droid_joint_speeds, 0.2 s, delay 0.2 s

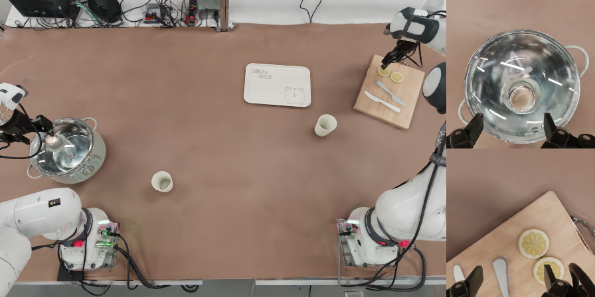R joints -10 39 -7 -87 4 126 -47, 681 -724 107, -2 -3 -100, 50 -86 2, 74. L joints 16 -46 6 -165 4 121 -3, 274 638 239, 1 0 -100, 38 -93 0, 73. Camera -83 8 1068, 36 1 -93, 0 -100 -1

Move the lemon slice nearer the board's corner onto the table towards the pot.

[-0.01, 0.04, 0.00, -0.01, 0.01, 0.06, 0.01, 0.12, 0.00, 0.01, 0.00, 0.00, 0.00, 0.00, 0.00, 0.13]
